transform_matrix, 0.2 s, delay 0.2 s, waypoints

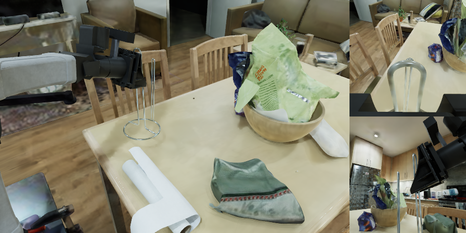R 459 243 239, 90 22 -38, 25 -97 3, 28. Camera 134 -363 603, 49 64 -59, 79 -61 0
matrix: 0.363 0.250 0.897 0.459 0.123 -0.968 0.220 0.243 0.924 0.030 -0.382 0.239; gripper: 0.028

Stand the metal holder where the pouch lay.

matrix: 0.294 0.301 0.907 0.464 0.102 -0.954 0.283 0.302 0.950 0.010 -0.311 0.234; gripper: 0.023
